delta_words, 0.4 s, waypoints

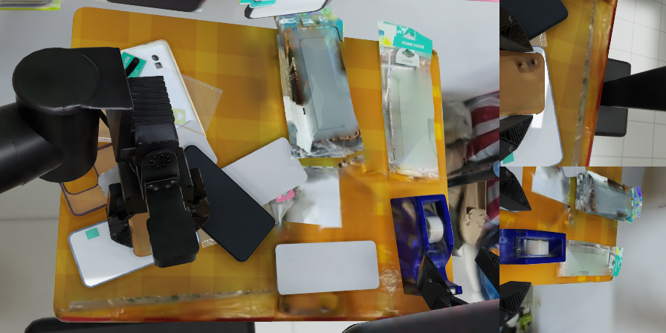R 510 800 68, -9 65 76, 99 0 11, 84. L 117 874 96, 18 92 -34, -97 10 -22, 77. Camera 903, 26 94 21, 96 -27 0

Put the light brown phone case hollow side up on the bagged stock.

R right 0 open 1 L up 32 near 1 tipaway 0 close 9
